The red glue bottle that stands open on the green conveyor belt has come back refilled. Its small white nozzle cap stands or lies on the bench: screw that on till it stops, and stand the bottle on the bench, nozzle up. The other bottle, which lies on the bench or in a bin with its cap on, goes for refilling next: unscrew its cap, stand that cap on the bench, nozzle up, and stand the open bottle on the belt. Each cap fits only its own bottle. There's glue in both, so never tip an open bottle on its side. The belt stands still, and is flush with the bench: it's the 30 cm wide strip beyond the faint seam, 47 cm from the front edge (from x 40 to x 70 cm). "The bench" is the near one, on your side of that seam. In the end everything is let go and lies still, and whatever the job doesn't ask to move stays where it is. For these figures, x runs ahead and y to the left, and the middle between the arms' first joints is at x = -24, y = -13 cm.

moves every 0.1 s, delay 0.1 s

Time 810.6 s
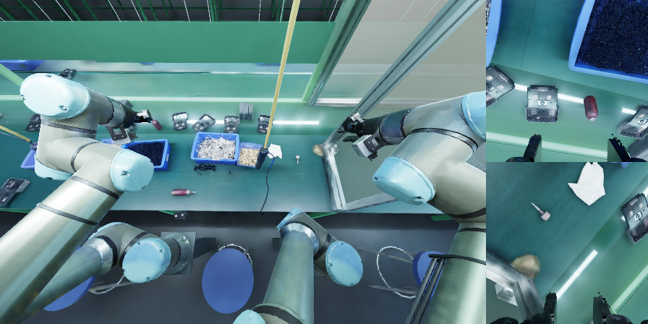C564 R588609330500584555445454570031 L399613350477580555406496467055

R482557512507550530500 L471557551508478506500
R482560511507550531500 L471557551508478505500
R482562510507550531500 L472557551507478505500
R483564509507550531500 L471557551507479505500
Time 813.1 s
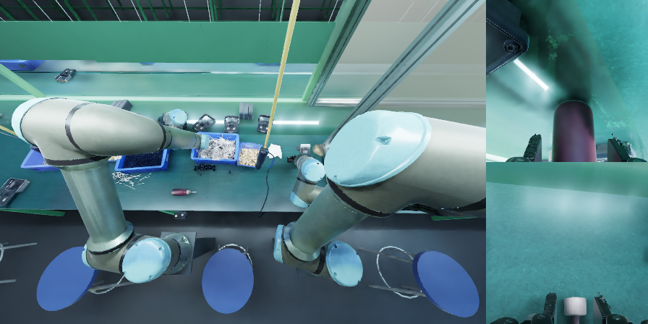C564 R578684349519577560598483491031 L363680405426558536456500410055

R502505504501500500468 L494504503500500500460
R501503502501500500468 L498502502500500500460
R501500500500500500470 L500500500500500500460
R500501500499500500482 L500500500500500500462
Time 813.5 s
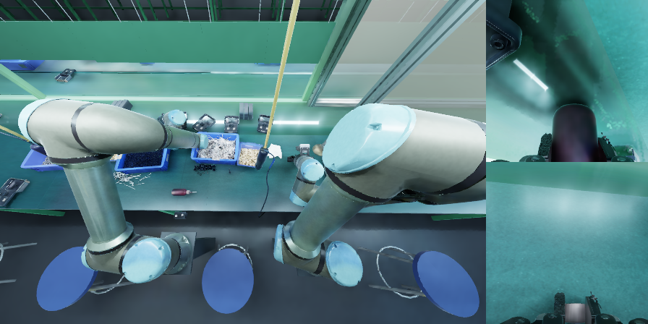C564 R579686351519577561598483490018 L361681406426558536456500410038

R500501500499500500482 L500500500500500500463
R500501500500500500482 L500500500500500500463
R499489500498497497490 L505491500500501500490
R498479500497493495490 L509481500500503500490
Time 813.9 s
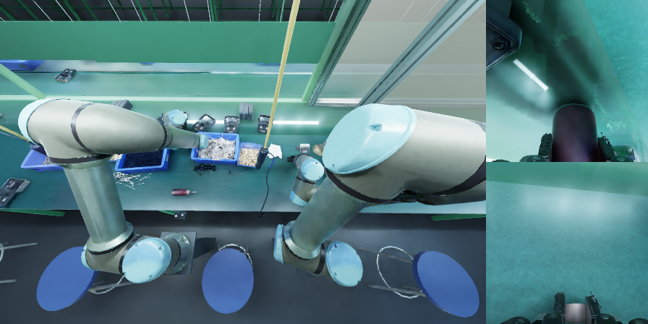C564 R579686351519577561598483491018 L361681406426558536456500410037

R494464504490482488490 L526471501500510500490
R489460508484473483490 L539469502500516500490
R482456514478463479490 L559469504500525500490
R478462514475460481490 L567470505501529500490
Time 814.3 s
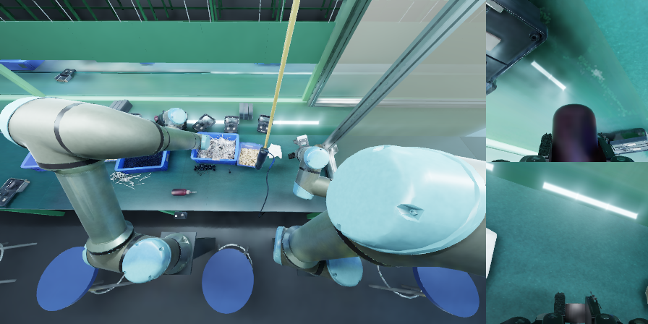C564 R576674352518583554593468518018 L371672407432558545444500417037

R476469516473456484490 L576475505500533500490
R476474516473455486490 L577480505500534500490
R476480516475453490490 L579486505500534501490
R475483515476452493490 L579490505501533500490
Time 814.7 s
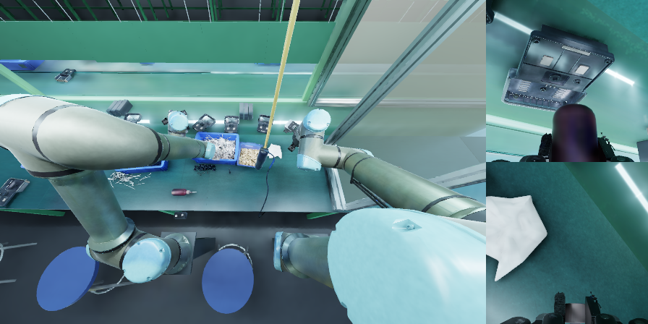C564 R568663358512594532560468573018 L398664409456558569416500446037

R475486515478450498490 L579493504500532500490
R475487515479450501490 L579494503500531500490
R476489515482449505490 L580495502500530500490
R476489515483449507490 L580496501501529500490
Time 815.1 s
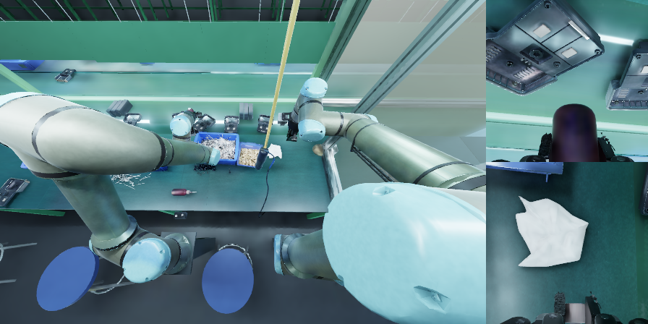C564 R559658364501600509502491600018 L427661410487558581401500484037

R476489515486448511490 L579496499500528500490
R476488515488448514490 L579495498500527500490
R476489515491448518490 L580494496500527500490
R476488516493449520490 L579493496500527500490
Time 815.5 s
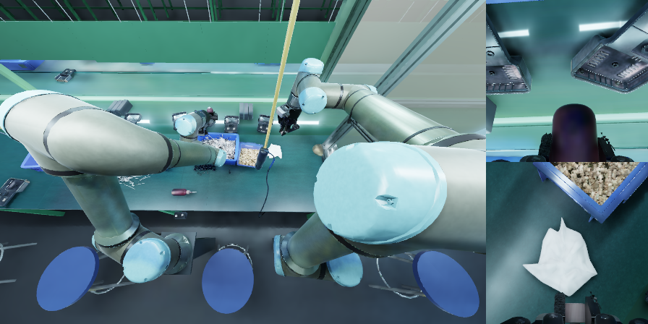C564 R550654369488599488440503580018 L456660410516558580402500520037

R476488516497450523490 L578494494500526501490
R476486516499451525490 L577493494500525500490
R475486516503452528490 L569495493500522500490
R476485518505453530490 L560496494500519500490
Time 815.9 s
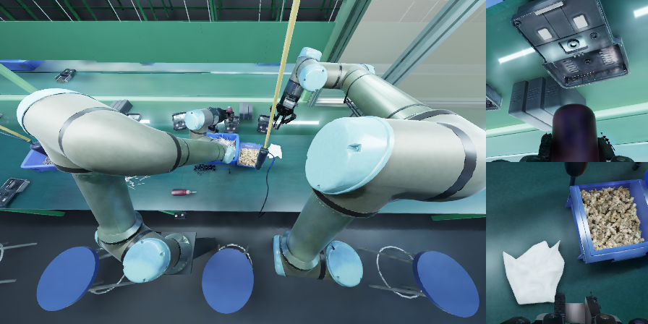C564 R541650375473592471406482529018 L485657408541558571413500550037

R475485518509456533490 L544498495500514500490
R475484520511457534490 L533499496500511500490
R474483520515460535490 L516500498500505500490
R474481521517462536490 L507500499
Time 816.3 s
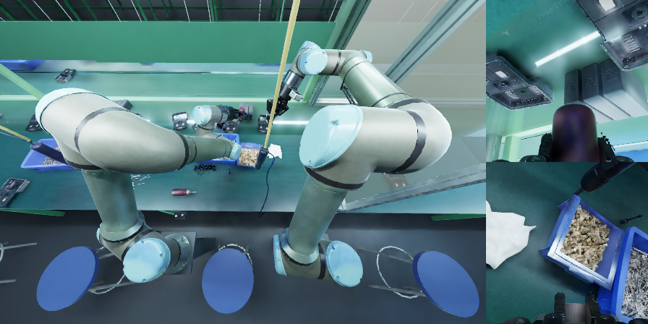C564 R532644382456581461421444473018 L500656406553557563424500564037

R473480522522465537490
R474479524525467538490
R472478525529471538490
R471477525531474537490
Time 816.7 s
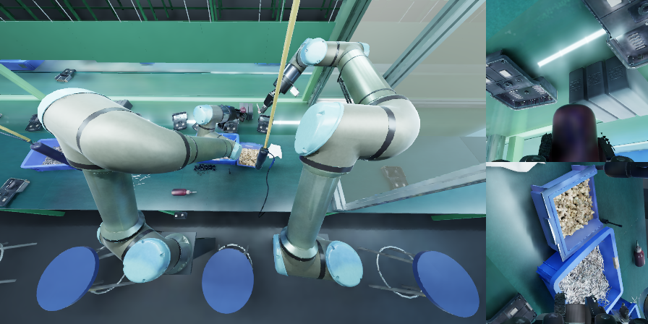C564 R522637391439568459474434430018 L501656406553558562424500565037

R468479526534478536490
R466480527536481536490
R464490524533485531490
R463497520531488527490
